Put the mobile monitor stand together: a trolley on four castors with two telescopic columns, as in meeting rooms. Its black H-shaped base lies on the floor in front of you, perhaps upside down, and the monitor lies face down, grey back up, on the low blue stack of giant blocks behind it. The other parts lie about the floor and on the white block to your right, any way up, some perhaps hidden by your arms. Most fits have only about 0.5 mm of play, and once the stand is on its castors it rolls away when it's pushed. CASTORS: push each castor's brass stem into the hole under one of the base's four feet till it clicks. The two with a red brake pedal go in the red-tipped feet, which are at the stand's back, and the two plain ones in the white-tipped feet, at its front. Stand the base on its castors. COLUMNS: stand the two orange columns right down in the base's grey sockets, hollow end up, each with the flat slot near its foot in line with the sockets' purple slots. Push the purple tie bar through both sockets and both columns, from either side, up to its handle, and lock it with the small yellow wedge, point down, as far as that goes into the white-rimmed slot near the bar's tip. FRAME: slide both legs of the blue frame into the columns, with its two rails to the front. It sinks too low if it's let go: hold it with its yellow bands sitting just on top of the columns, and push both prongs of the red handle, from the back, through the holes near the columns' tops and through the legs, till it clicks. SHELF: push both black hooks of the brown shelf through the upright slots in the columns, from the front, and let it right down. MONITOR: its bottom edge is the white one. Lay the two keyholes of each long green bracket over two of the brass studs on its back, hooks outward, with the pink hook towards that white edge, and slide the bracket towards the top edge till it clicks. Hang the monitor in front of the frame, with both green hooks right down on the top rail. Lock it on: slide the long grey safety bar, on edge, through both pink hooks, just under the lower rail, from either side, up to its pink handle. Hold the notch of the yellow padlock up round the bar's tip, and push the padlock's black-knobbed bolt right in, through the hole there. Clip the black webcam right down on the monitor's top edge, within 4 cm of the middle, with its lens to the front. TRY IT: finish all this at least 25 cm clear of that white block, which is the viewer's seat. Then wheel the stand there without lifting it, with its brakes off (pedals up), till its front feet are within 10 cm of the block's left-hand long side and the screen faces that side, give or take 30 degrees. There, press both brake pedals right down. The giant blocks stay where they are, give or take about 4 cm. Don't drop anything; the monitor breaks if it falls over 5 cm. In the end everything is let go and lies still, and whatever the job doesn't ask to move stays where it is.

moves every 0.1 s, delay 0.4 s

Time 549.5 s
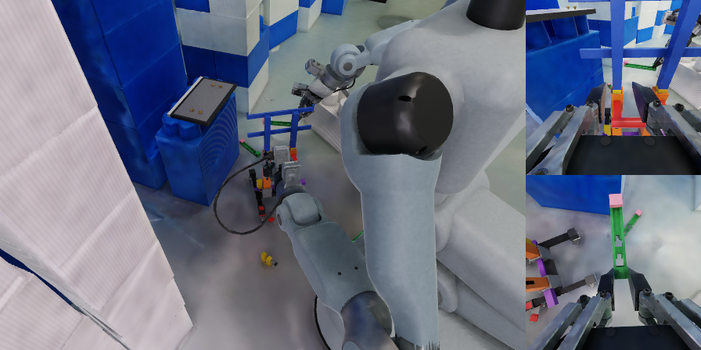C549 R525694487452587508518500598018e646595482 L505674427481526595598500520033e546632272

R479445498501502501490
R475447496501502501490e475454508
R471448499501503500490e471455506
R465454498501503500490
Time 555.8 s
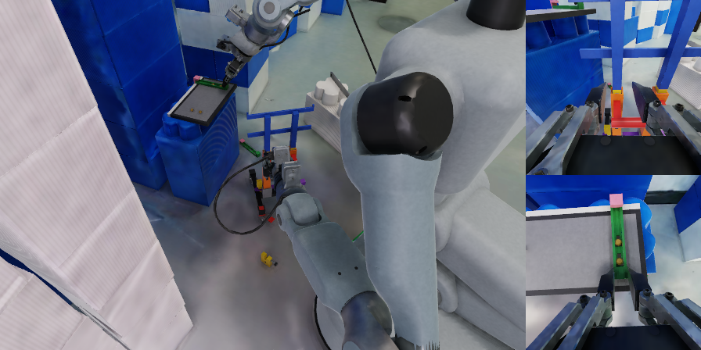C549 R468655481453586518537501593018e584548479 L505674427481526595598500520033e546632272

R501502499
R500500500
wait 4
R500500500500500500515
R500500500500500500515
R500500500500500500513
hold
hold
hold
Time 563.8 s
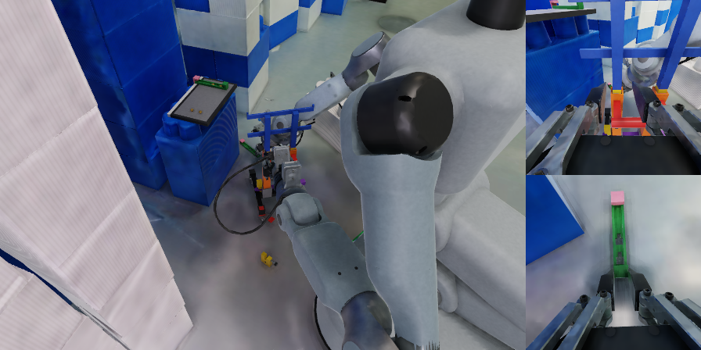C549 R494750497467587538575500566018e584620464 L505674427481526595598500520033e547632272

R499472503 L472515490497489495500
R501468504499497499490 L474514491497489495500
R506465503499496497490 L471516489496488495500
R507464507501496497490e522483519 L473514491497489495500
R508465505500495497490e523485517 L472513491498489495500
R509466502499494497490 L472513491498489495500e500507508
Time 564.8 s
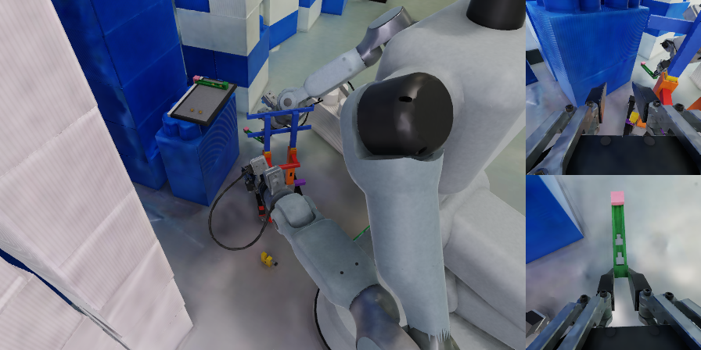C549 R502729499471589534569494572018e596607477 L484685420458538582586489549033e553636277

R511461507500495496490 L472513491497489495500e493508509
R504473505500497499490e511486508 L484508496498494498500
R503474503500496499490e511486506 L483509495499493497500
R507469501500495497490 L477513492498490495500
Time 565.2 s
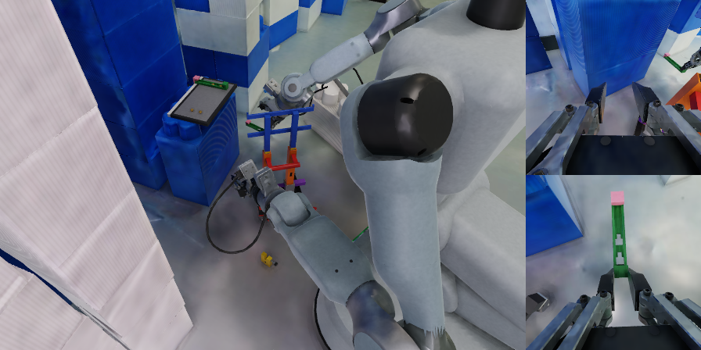C549 R506718500474591533563490577018e601600482 L475690416450544575578486561033e553638280

R506460505501495497490 L472514490497489495500e490509512
R502473503501497499490 L482507495498493497500e484504503
R500473501501497499490 L483508496498494498500
R502467499500496498490e503470506 L480513494498491495500
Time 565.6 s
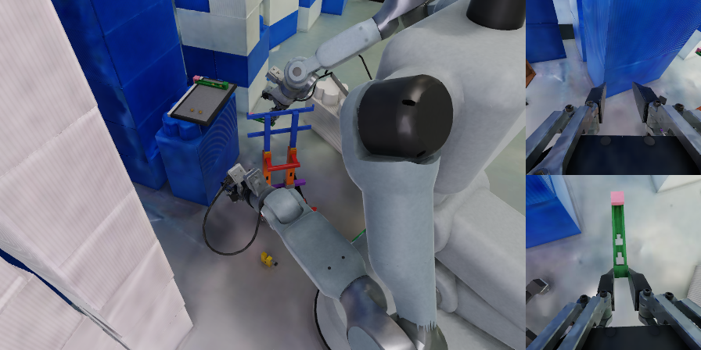C549 R509707501476592531557488581018e606593485 L467695414445550567570484570033e551641284

R500458502501495499490e504462506 L474515491497489494500
R500472503501497500490 L482507494498493497500e486505506
R498475499501498501490 L482507495499493498500e482504504
R497469495e500474502 L478512493497491496500
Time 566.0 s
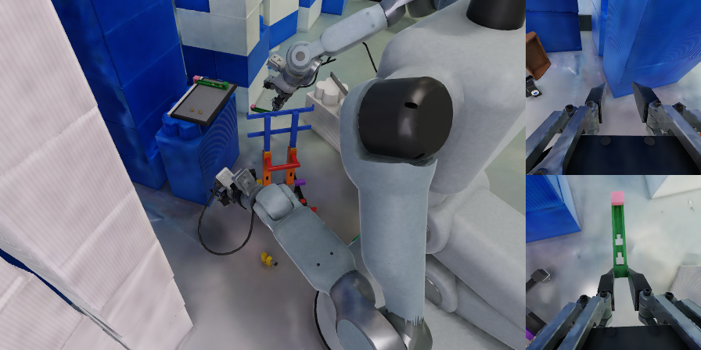C549 R511696501478593530553486584018e608585487 L459699411440555558560483578033e548644288

R492460495502498501490e498467501 L474514493497489495500
R493472499503498501490 L482507496499493497500e485505508
R490477494502499503490 L483509494499493497500e480503505
R488473491502500504490e495479499 L477512492497491496500
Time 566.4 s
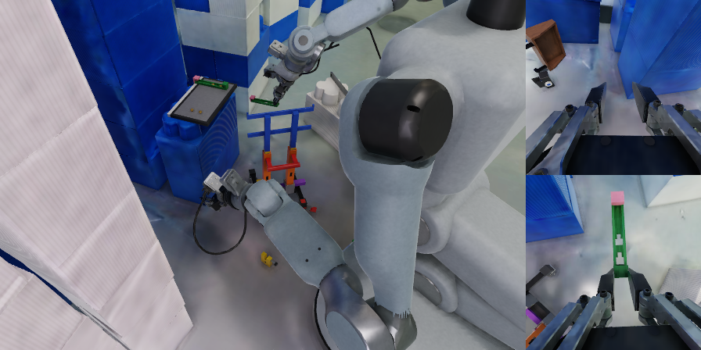C549 R511685500477593530550485585018e609575489 L450704407437561548549483586033e544647292

R482464489502500505490e493474498 L474514493497490495500
R488475494502499503490 L482507496499493497500e484503510
R486480492502500504490 L483509494498493497500e480502507
R481476489503502506490 L478512493497491496500
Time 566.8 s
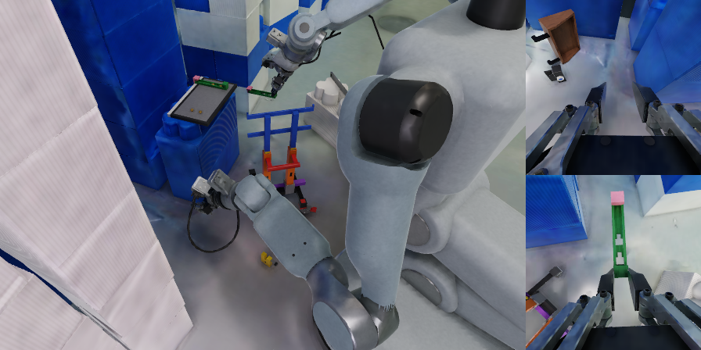C549 R508674498474591533550484585018e608567489 L442709404435566538536483592033e539649298

R475470484503502507490e486486496 L474514493497490495500
R484480489502501504490e490486497 L483508495498493497500e482502511
R484481490503501504490 L483509494498493497500e479500509
R480479488503502506490 L478512493497491496500
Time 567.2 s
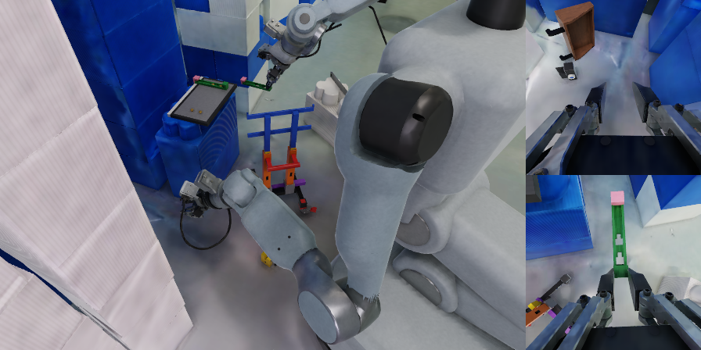C549 R502665495469588537552483584018e606562488 L434713401435570528524485596033e533651304

R473474482503501507490 L473514493498489495500
R483483489501501505490 L483509496499493496500e482500513
R482484487501501505490 L483509494498493496500e479498511
R478481485502502505490 L477512492497491496500
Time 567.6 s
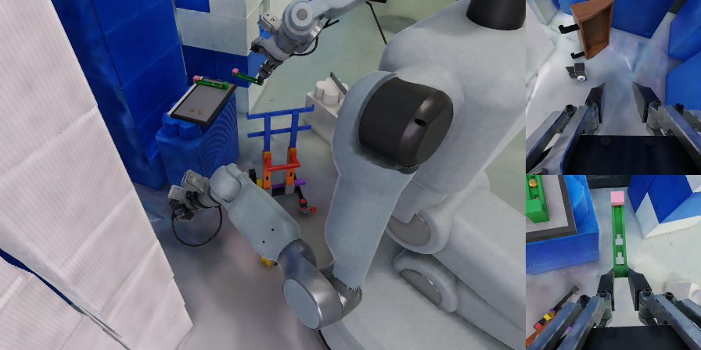C549 R494657490464584541555484582018e601558487 L425717398436575517511487599033e526653310

R472478478502501506490 L473513492497489496500
R482484488501500504490e490506498 L483509494498493497500
R483486487501499503490e491508498 L484510495499493496500e481496515
R479487482500500503490 L479514492498490495500e476494521
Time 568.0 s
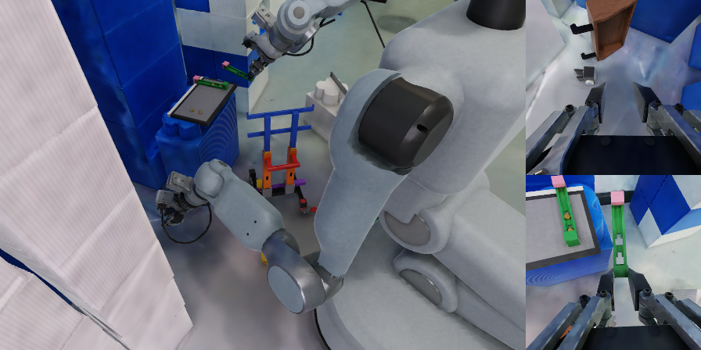C549 R486650485459580544558486580018e596558485 L417722395439579507499490599033e520653318

R473484475500499504490 L471513490496489496500
R483489486500499503490 L483509495498493497500
R485493484498498501490 L484510495498493496500
R480494478497496500490 L480514492498490495500
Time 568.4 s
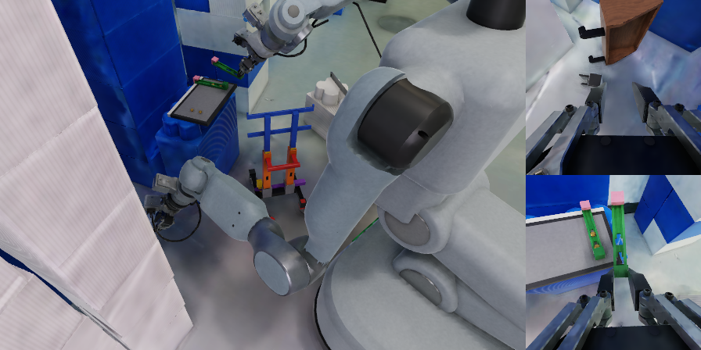C549 R478644478456577545559487580018e590559484 L409727392444583497485493599033e513652326

R474492470496494500490e482509493 L474514491498488494500
R485494483498497500490e491510497 L485510494498493496500
R487500482496496499490 L496504499499497498500
R483505475494493497490 L501502500
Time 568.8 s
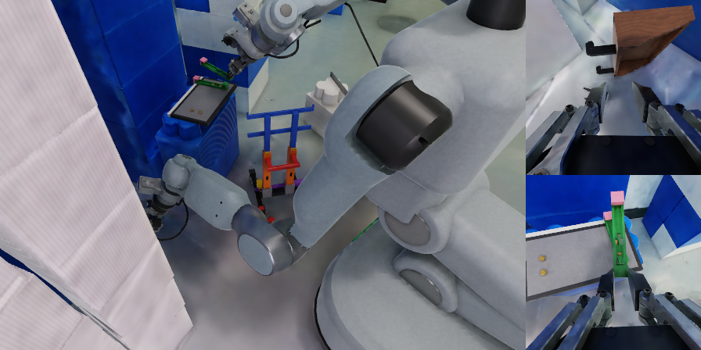C549 R471642470453578542556490582018e584560481 L400731389449585488474498596033e505649336

R479505469493491497490 L501500502e496498496
R487502483496495498490 L501500502e496498494
R491505487497496498490e493508496
R490509484496495498490e492510496
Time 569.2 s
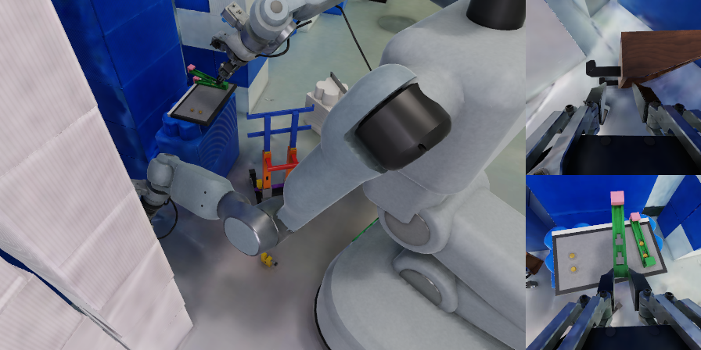C549 R464642460452581533549493587018e579562479 L396733387453587483467501595033e499646342

R489510481495495498490
R491507487496497498490
R493503492497498499490
R496505495
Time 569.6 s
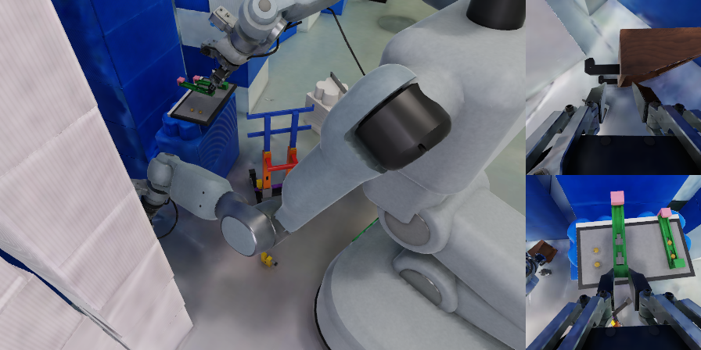C549 R459645452452585524541497591018e574564477 L396733388453587483467501595033e498646341

R497506497
R498508497499499500490e497497498
R498507497e497495498
R499505500 Le497499495
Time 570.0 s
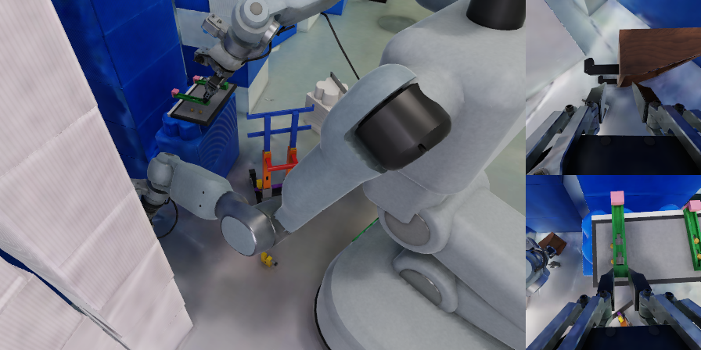C549 R457648449453586519538500593018e572566475 L396733388453587483467501594033e498646341

R498504498 Le497499495
R498504499500499500490
R498503499
hold
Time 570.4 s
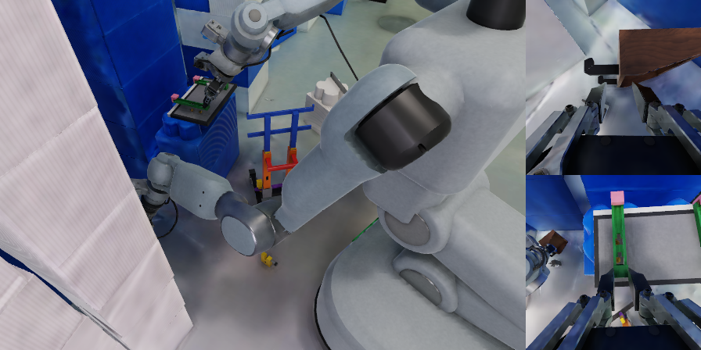C549 R457651447453587518537501593018e571566474 L397733388454587483467500594033e498646341

hold
hold
hold
R500501500
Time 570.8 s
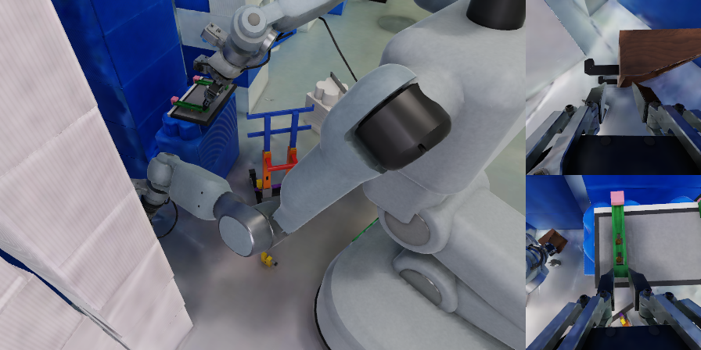C549 R456653447453587518536501593018e570567474 L396733388453587483467501594033e497645341

R500502500
R500503500
R500503500
R500502500
R500502500
hold
R500502500
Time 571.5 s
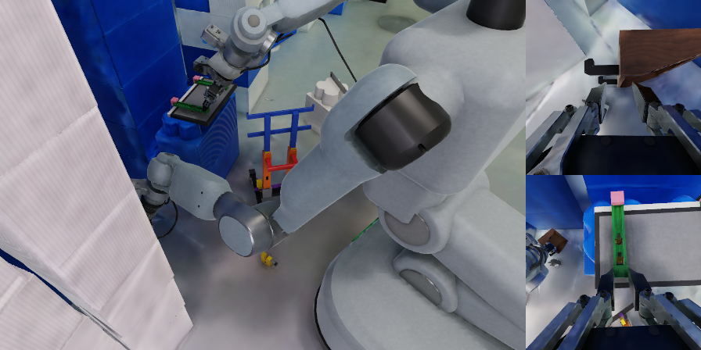C549 R456653447453587518536501593018e570567474 L396733388453587483467501594033e497645341

hold
R500502500e499495499
R500502500e499495499
R501502500
R501503500
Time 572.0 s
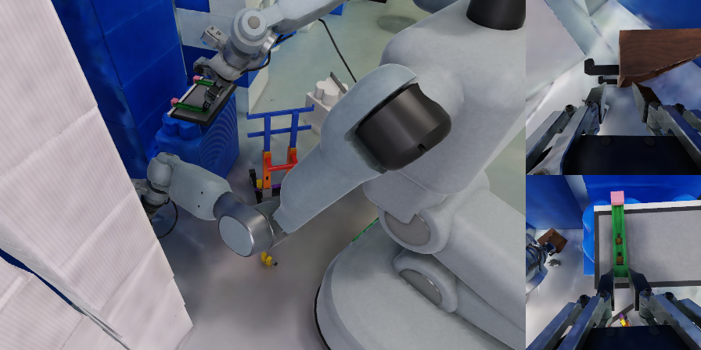C549 R456654447453587518536501593018e570567474 L396733388453587483467501594033e497645341

R501503500
R501504500
R501505500
R501504500
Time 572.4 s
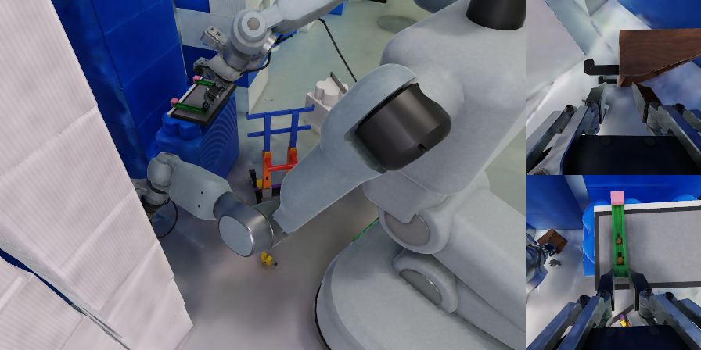C549 R456654447453586518536501593018e570566474 L396733388453587483467501594033e497645341

R501504500
R500503500
R501503499
R501503499
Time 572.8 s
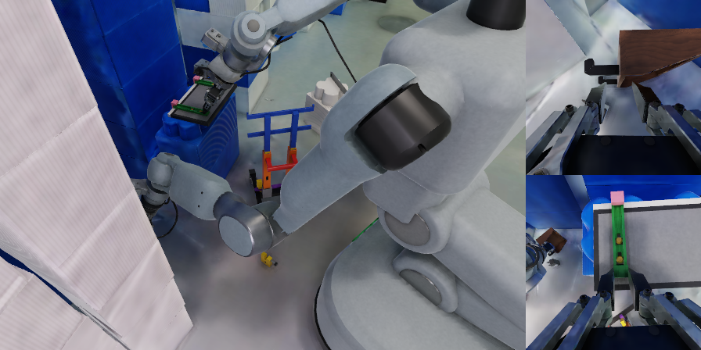C549 R456656447453587518536501593018e570567474 L396733388453587483467501594033e497645341

R501503499
R502503499
R502503499
R502503499
R502503499
R502503499
R502503500500500500515 L496509499
R502503500500500500515 L493518499
R509490498499500499513 L493519497499499500500
R514475498 L493517496
R520472506 L493514497
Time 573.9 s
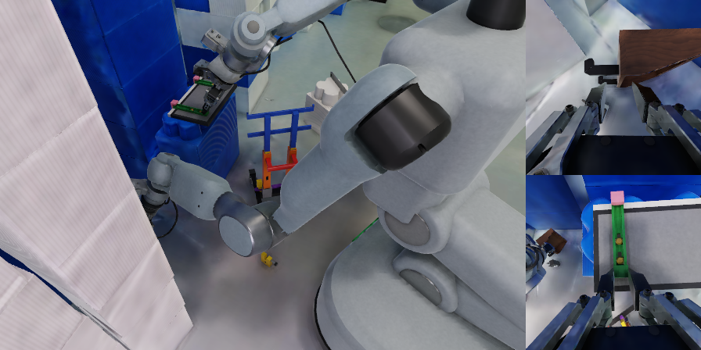C549 R455656447453586518536501593019e570566474 L396734388453587484467500595033e496645342

R523480511 L494513496
R518489511 L496508497
R514494509 L499504498500500500466
R513497510 L499500500500500500466
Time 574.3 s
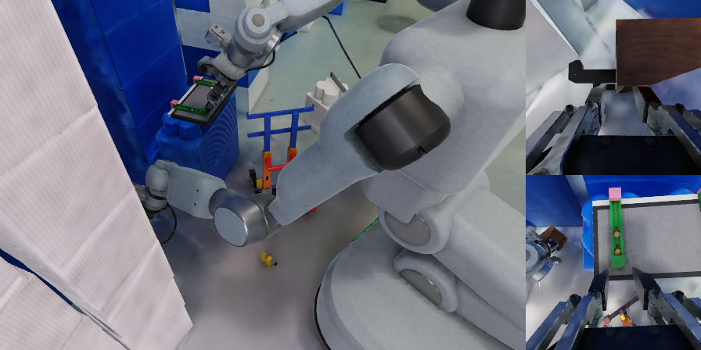C549 R461651447454587517536501593032e574564476 L392741387453586483467501594033e494643345

R512497512 L499500500500500500477
R510497509 L500500500500500500495
R508497508
R506498507 L500500500500500500495
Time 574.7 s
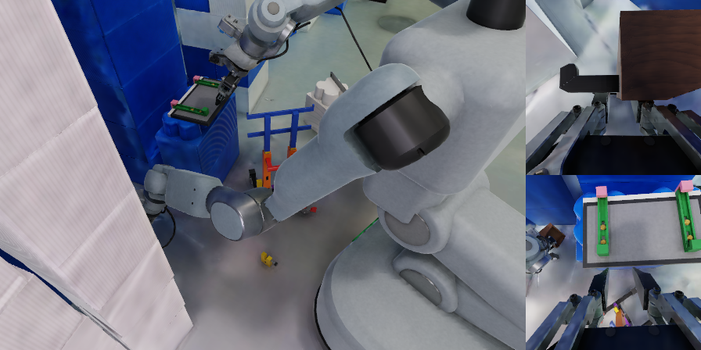C549 R468649451454587517536501593032e581562480 L392743387453587483467501594004e493641347

R505498506e506490501
R505498506e506488501
R506497508
R506497506
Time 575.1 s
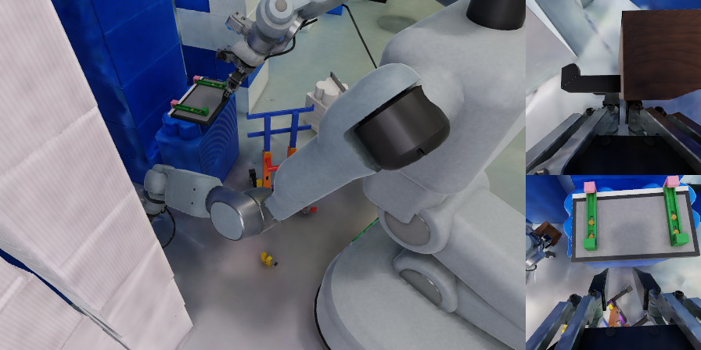C549 R472649454454587517536501593032e585561482 L392743387453587483467501594005e493641347

R503497503
R500497502
R499498501
R500498502
